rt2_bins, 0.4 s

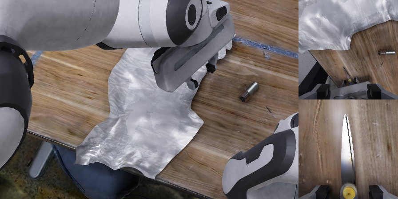R 394 -182 13, 0 0 -100, 99 -11 0, 50. L 483 29 216, -18 -39 -91, 91 -42 0, 45. Camera 51 -12 889, 44 16 -88, 34 -94 0

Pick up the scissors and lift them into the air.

0 128 128 128 128 128 128 91 128 128 128 128 128 128 108
